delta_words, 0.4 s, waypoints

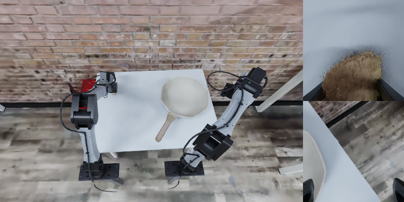R 421 689 433, 26 87 41, 84 0 -53, 87. L -265 925 658, 1 79 62, 100 0 -2, 49. Camera 950, 1 86 51, 100 -1 0

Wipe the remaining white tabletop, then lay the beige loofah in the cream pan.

R left 1 tipaway 0 open 1 L right 10 down 24 near 138 tipnear 3 close 14
